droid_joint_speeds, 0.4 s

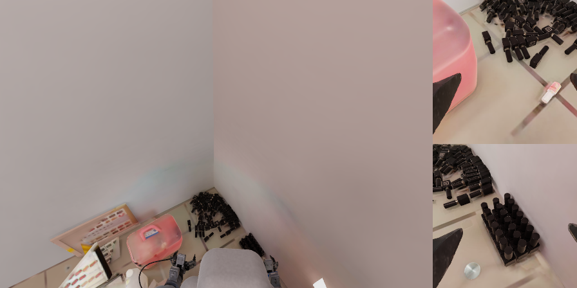R joints -115 71 27 123 12 -14 4, 297 -213 227, 80 11 -58, 15 -99 1, 101. L joints 115 -73 -30 -122 -12 15 -2, 301 218 224, 80 -11 -59, -13 -99 0, 101. Camera -50 33 1539, 68 3 -73, 4 -100 0

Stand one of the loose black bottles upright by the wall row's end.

[0.00, 0.00, 0.00, 0.00, 0.00, 0.00, 0.00, 0.00, -0.16, 0.25, 0.24, 0.32, 0.67, -0.46, -0.04, 0.18]
